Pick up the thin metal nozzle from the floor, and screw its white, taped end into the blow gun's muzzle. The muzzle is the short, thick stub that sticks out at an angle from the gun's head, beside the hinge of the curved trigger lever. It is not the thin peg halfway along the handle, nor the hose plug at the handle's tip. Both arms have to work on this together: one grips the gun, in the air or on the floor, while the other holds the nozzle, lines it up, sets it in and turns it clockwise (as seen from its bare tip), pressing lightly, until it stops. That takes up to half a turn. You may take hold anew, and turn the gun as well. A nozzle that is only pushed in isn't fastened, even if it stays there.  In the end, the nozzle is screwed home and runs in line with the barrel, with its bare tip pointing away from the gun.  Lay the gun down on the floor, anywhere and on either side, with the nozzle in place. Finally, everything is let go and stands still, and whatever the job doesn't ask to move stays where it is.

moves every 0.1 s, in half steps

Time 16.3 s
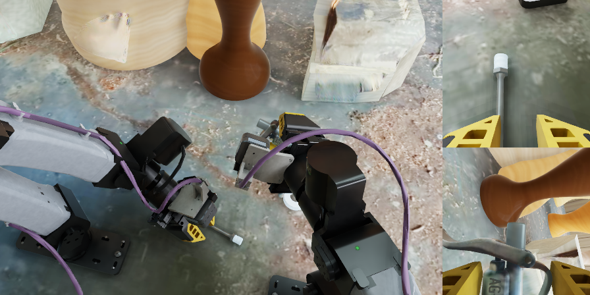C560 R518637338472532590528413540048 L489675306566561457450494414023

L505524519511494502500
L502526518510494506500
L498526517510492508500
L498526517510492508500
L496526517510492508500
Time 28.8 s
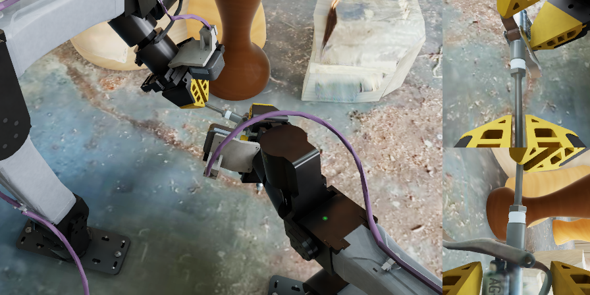C560 R506638343472537589523413543048 L487635350559574469463491408005

L504502499
hold
hold
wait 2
R500500500498500500490 L504500499501502498495
R500500500495498503490 L504502499505502497495
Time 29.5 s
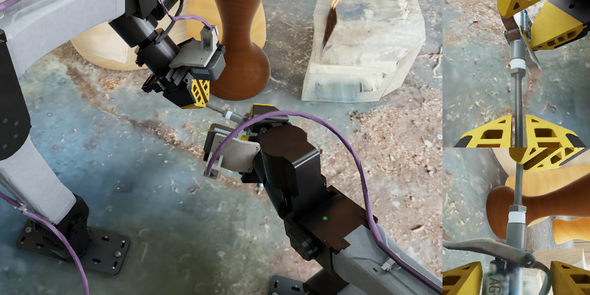C560 R506638343473537589523413543048 L488635350559574469463491408005

R498500500489498505490 L504502499511504493495
R496498499483496508490 L502498500517504492495
R494494501478494513490 L500492500524504488495
R492494502472494519490 L500492502530504487495
R492498500468494522490 L500496500532504486495
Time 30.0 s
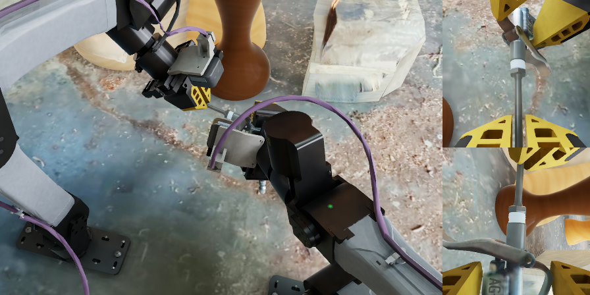C560 R507638343470546583524419554048 L488635350564574477462504408006

R491500498466494522490 L498498500532506488495
R491502496464494523490 L500500498534506488495
R491502496464496521490 L500498500534508488495
R490502494464496521490 L500498500536508487495
R491500496466496522490 L500498502536508487495
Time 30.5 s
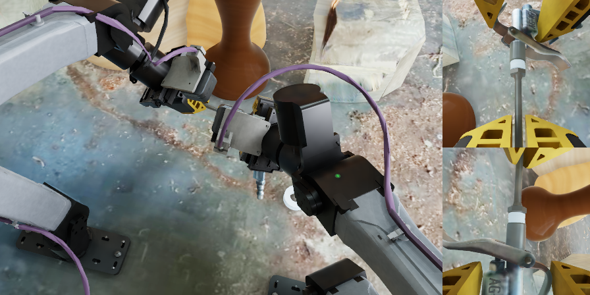C560 R507638342463559572528434569048 L488635350570571490462525411006

R493502496464496523490 L500498502536510487495
R491500496464496523490 L500498502537510489495
R493500496468498520490 L502496501535508490495
R493500496472498519490 L500498500531508491495
R493498497477500516490 L502498501525508494495
